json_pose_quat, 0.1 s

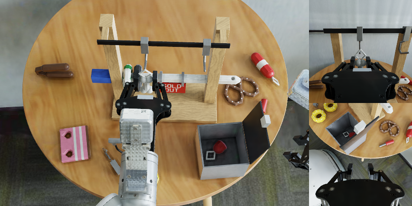R 433 -222 142, 29 41 -87, 82 -58 0, 28. L 525 41 215, 100 -4 -3, -4 -100 0, 23. Camera 150 3 877, 45 3 -89, 2 -100 -2
{"right": {"position": [0.433, -0.222, 0.142], "rotation": [0.118, -0.857, -0.446, -0.229], "gripper": 0.028}, "left": {"position": [0.525, 0.041, 0.215], "rotation": [0.012, 0.719, -0.013, 0.695], "gripper": 0.023}}

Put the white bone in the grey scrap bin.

{"right": {"rotation": [0.118, -0.858, -0.445, -0.228], "gripper": 0.027}, "left": {"position": [0.513, 0.022, 0.207], "rotation": [0.014, 0.761, -0.046, 0.647], "gripper": 0.012}}
